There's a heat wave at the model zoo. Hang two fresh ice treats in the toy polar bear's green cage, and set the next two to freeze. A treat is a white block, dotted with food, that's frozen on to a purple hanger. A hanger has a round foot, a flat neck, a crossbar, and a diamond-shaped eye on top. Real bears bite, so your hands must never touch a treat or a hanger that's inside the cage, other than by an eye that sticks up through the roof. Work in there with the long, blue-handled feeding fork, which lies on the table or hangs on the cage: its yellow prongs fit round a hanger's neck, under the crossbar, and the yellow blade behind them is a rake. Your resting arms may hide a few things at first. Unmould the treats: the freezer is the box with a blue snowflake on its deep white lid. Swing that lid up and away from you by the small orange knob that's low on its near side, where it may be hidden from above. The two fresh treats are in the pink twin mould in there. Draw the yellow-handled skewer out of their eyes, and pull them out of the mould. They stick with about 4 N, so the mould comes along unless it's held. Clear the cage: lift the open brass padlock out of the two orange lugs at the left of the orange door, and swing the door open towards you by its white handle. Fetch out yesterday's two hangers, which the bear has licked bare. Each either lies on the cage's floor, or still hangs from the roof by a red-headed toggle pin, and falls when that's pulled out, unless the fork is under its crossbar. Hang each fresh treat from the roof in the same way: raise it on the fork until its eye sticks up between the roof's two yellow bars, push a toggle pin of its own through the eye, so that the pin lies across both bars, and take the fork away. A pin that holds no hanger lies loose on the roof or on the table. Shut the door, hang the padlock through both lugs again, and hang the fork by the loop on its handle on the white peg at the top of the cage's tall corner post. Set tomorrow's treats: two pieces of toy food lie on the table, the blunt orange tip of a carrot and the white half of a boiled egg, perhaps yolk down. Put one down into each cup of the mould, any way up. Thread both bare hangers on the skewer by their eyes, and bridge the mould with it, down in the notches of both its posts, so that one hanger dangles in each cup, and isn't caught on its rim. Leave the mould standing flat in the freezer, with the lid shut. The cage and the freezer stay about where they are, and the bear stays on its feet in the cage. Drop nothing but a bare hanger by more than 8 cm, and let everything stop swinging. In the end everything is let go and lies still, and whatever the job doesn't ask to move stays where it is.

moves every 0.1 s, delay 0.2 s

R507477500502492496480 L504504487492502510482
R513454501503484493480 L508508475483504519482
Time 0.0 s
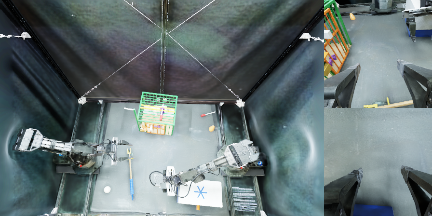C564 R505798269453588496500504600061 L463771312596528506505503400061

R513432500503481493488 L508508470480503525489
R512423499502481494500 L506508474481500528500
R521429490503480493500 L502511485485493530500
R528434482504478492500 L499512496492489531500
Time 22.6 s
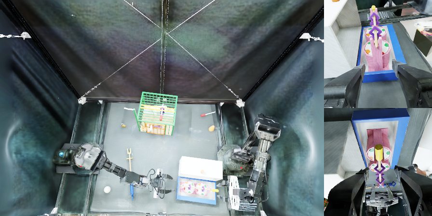C564 R580774259459591504487499401040 L525786267596525487487502401044

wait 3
R498509502500500500493 L509500501
R496517502499500500493 L516500501500499500500
R496515502499501500495 L515503503
R496514502 L511510501
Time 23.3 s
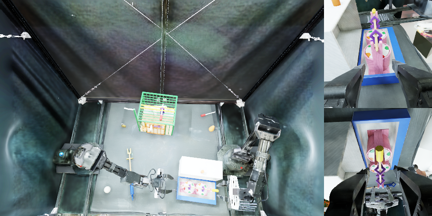C564 R580775259459591504488499401036 L527783267596523487487501401044

R496514501 L509511499
R497513501 L508512498
R497511501500500501500 L507512498
R498507501 L504512500
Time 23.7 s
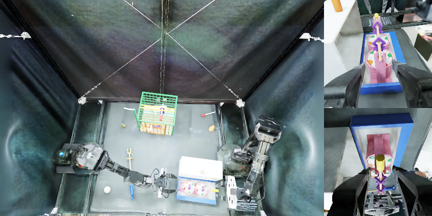C564 R579781259460591504488499401033 L532783267597522488488500401044

R498504501 L504511499
R498501501 L506511498
R498501501 L507512498
R499500501 L507511497
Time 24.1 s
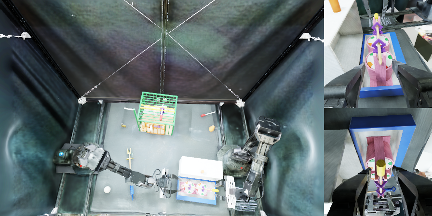C564 R579783259459591504488499401033 L534783267597522488488500401044

L504511499
L501510500
L500510500
L500509500
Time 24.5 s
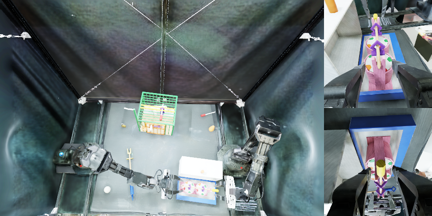C564 R579783260459591504488499401033 L536784266597522488488501401044

L499510500
L499510500
L499506500
L499505500
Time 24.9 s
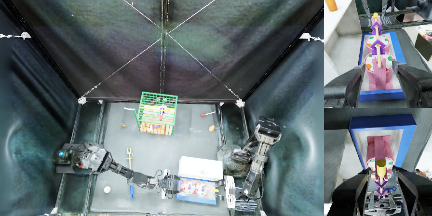C564 R578783260459591504488499401033 L536785266597523488488501401044

L499503500
L499502500
hold
hold
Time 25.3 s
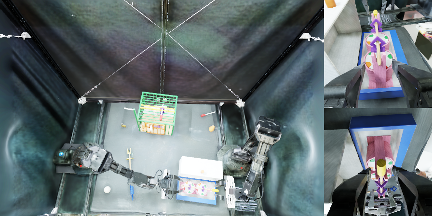C564 R578783260459591504488499401033 L536786266596524488488501401044

L500500500500500500460
L500500500500500500460
L500500500500500500470
L500500500500500500479
L500500500500500500479
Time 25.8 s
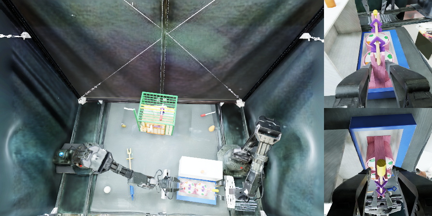C564 R578783260459591504488499401033 L536786266596524488488501401022

L500500500500500499479
hold
hold
hold
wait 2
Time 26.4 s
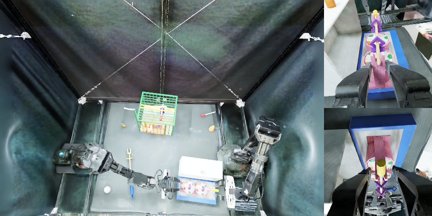C564 R578783260459591504488499401033 L536786266597523488488502401022

hold
L499502500
L499502500
hold
L499502500
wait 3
R500500500500500500492
R500500500499500500492 L499502499
R500500500500500500484
R500501500500500500484
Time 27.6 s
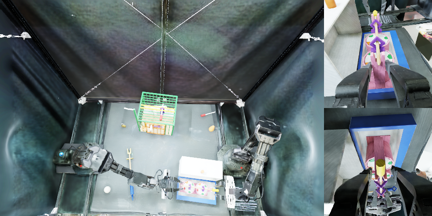C564 R578783260459591504488499401028 L536786266597523488488501401022

R500501500500500500487
R500500500500500500491
R500500500500500500491
R500500500500500500495
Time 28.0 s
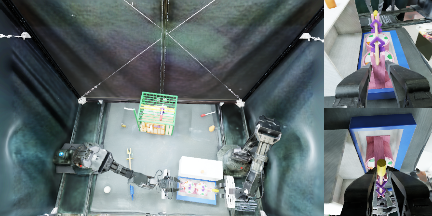C564 R578783260459591504488498401013 L536786266597523488488501401022

R500500500500500500495
R500500500500500500495
hold
R502500499
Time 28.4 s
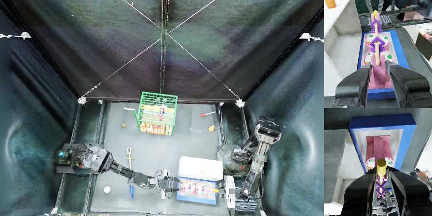C564 R578783260459591504488498401013 L536786266597523488488501401022

R503500498500498500490
R514499495
R525499493500496500490
R536498491500495500490
R541499492500496500490
R530499494500497499490
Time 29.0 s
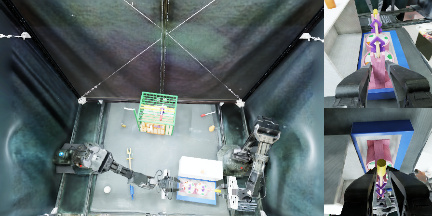C564 R583783259458591504489499401013 L536786266597523488488502401022

R530499496
R534499496
R541499495
R542498494
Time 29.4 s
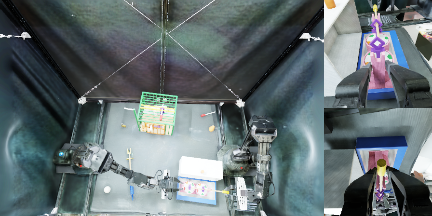C564 R594783258459591503490499400013 L536786266597523488488501401022

R541497493
R541497493
R528497494
R525497495499500500490
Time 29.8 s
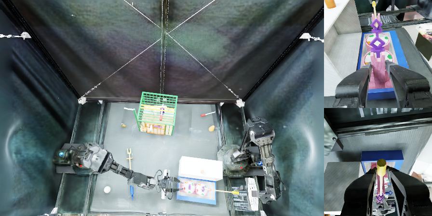C564 R608783257458591503491499400013 L536786266597523488488501401022

R524497495
R525497495
R520497495
R517497495
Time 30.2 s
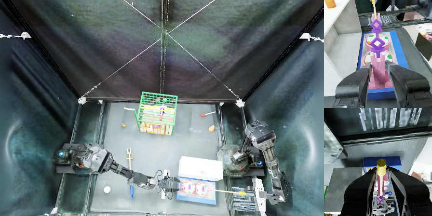C564 R617783256457590503491499400013 L536786266597523488488501401022

R515497495499501499490
R514497495
R514497496499501499490
R513497496
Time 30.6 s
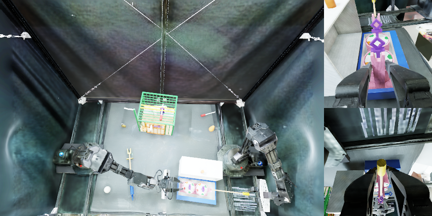C564 R621783255457590504490499401013 L536786266597523488488501401022

R513497496499501499490
R512497495
R509497496
R507497497
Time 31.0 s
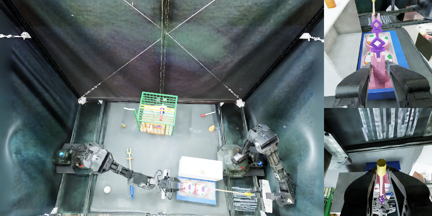C564 R624783255457590505488499401013 L536786266597523488488501401022

R505497497
R505497497
R504497497
R504497497
R504498498
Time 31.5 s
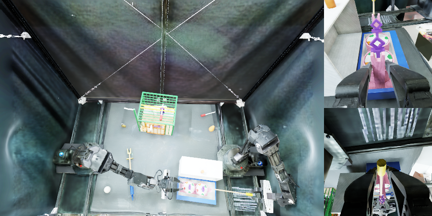C564 R625783255457590505488499401013 L536786266597523488488501401022

R502499499
hold
hold
hold
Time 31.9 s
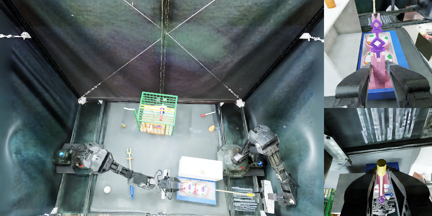C564 R626783254458591504488499401013 L536786266597523488488501401022

R493502487500502499490
R485505475500504499490
R481506474500504500490
R477507473500503500490
R474509473
R477507478
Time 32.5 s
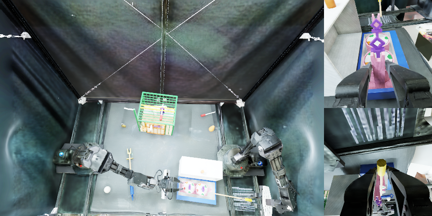C564 R622784247459591505484499401013 L536786266597523488488501401022

R471506491
R465506501500501500490
R458507506
R469505508
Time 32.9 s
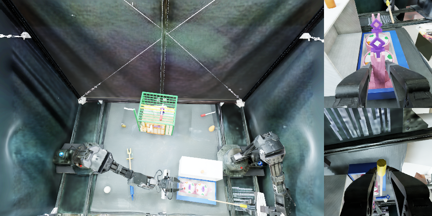C564 R614787240460591505484499401013 L536786266597523488488501401022

R470505509
R466507511
R458508513
R470505510
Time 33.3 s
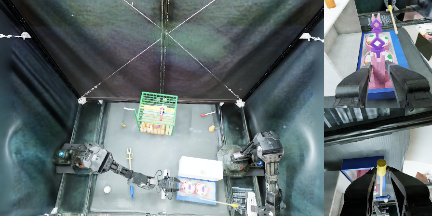C564 R603788241460592505483498401013 L536786266597523488488501401022

R471505510
R467507510
R460508513
R461509512
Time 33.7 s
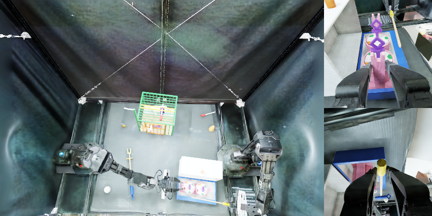C564 R592790243460592505483498401013 L536786266597523488488501401022

R468510510501499500490
R474510508
R479510508
R487508507502499500490
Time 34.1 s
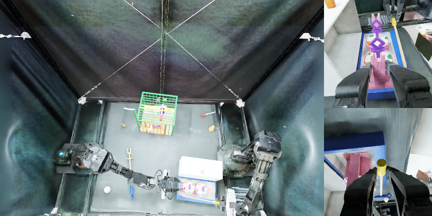C564 R579792244460592504483497402013 L536786266597523488488501401022

R494510506502498500490
R499512504
R501513505502498499490
R500513505
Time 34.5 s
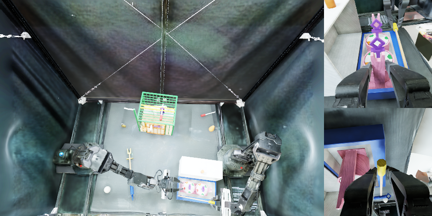C564 R574794245460591504484497401013 L536786266597523488488501401022

R501513505502498500490
R501512505
R501511506
R502509506
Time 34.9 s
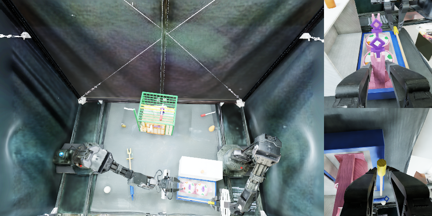C564 R574797244460591503486497401013 L536786266597523488488501401022

R502506506
R502504506
R502504506
R502504506
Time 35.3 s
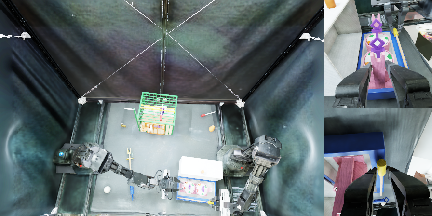C564 R574799244459591503486497401013 L536786266597523488488501401022

R502504506
R501503504
R501502502
R500501502
hold
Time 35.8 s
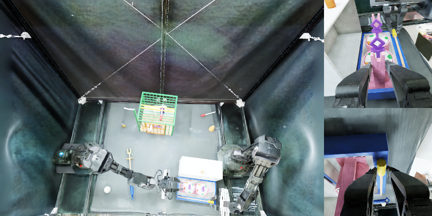C564 R575799245460591504487498401013 L536786266597523488488501401022

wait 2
R500501501500500499518
R500500501500500499518
R500500500500500500514
hold
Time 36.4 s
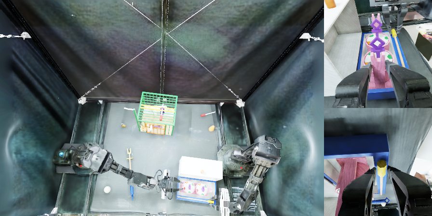C564 R575800245460591504487499401022 L536786266597523488488501401022

hold
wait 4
R498477498499504499500
R497455495499507497500
R487448488497518495500
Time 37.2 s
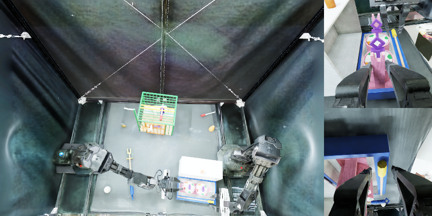C564 R575799246460592505487499401030 L536786266597523488488501401022

R479453484496528493500
R473459482495533492500
R473462482495534492500
R473464484494534492500
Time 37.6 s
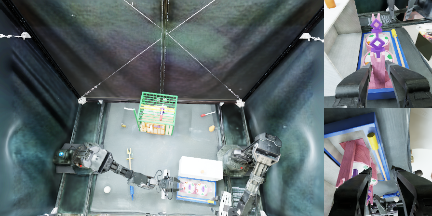C564 R571784242468594512464499407030 L536786266597523488488501401022

R473466486493534492500
R475477501492534493500
R476487515491534494500
R477496528491534496500
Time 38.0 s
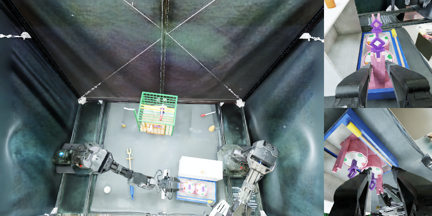C564 R562774239483597517428500430030 L536786266597523488488501401022

R478501534490534496500
R480503538489534497500
R481503539489534499500
R480502539489534500500
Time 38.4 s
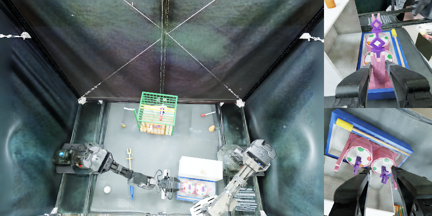C564 R553774249496599513406501467030 L536786266597523488488501401022

R481503538489534500500
R488500524492522501500
R495497509495509501500
R500495498497501501500
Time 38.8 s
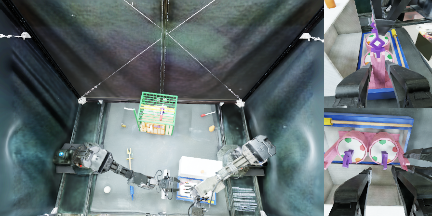C564 R546777263501600503400501507030 L536786266597523488488501401022

R501495497
R501495497
R501495497
R500496498
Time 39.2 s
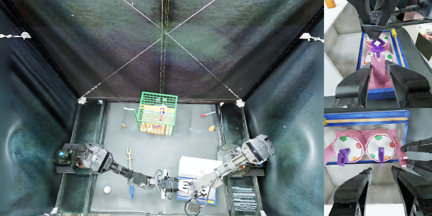C564 R546777265501600501401501512030 L536786266597523488488501401022

R500497498
R500498499
hold
hold
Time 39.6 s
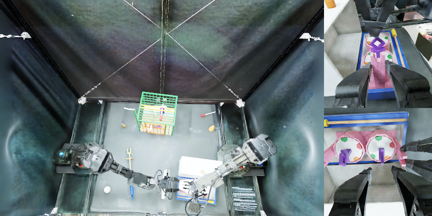C564 R546776264500600500401500512030 L536786266597523488488501401022

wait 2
R499506501501501501496
R498511501
R497513502501502502500
R498512502
R499512502
R501512501
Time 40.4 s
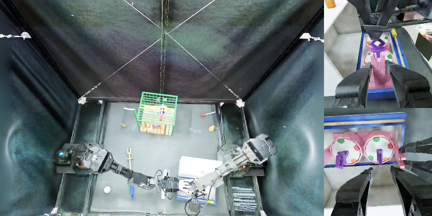C564 R545778264497600499401498513027 L536786266597523488488501401022

R501513501
R501514501
R501513501
R501510501
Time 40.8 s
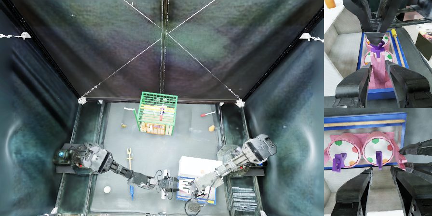C564 R545780264497600499401497513027 L536786266597523488488501401022

R501508501
R501506501
R501506501
R501505501
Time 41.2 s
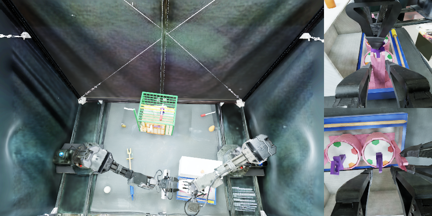C564 R545782264497600499401497513027 L536786266597523488488501401022

R501505501
R500504501
R500502501
hold
hold
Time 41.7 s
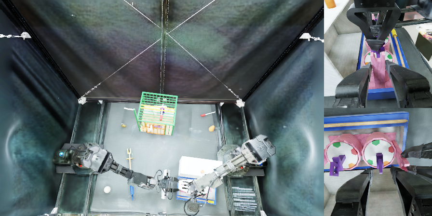C564 R545783264497600500401497514027 L536786266597523488488501401022

hold
R500500500500500500474
R500500500500500500474
R500500500500500500487
hold
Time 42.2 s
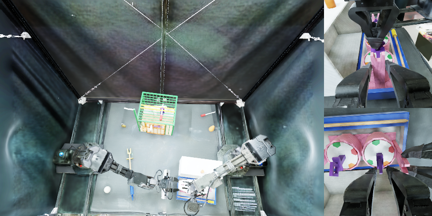C564 R545783265498600500401498514009 L536786266597523488488501401022

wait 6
R500494500
R500488500
R499480500
R498473499
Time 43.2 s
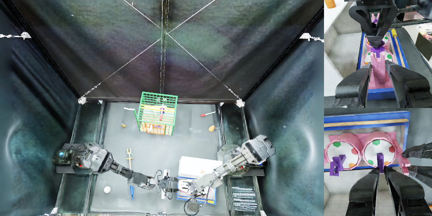C564 R545783265498600501401498514005 L536786266597523488488501401022

R497463497
R497456497498500502496
R497447495498499503496
R497440493498499503496
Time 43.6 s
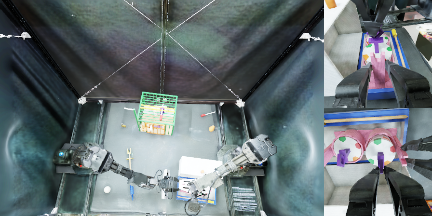C564 R546776265500600502401500514005 L536786266597523489488501401022

R498435491498499503496
R498432491498499502496
R498430492498500502496
R498431493
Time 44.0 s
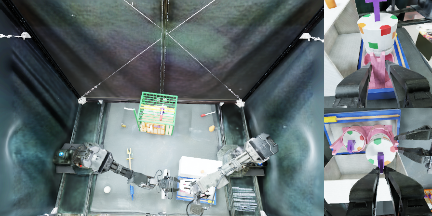C564 R545758264500600502401500514005 L536786266597523489488501401022

R499456494
R499479496
R500492496
R499495497
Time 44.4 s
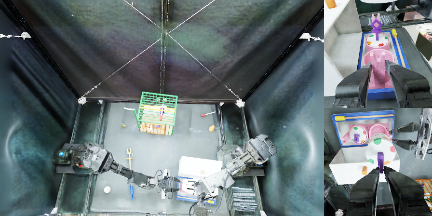C564 R545739262499600501401499514005 L536786266597523489488501401022

R499495497
R499495497
R499496498
R499498498
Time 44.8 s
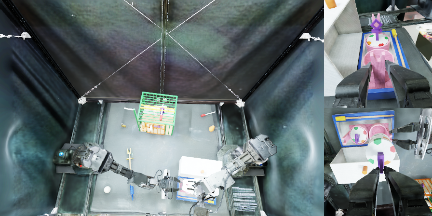C564 R545738262499600501401499514005 L536786266597523489488501401022

hold
hold
hold
hold
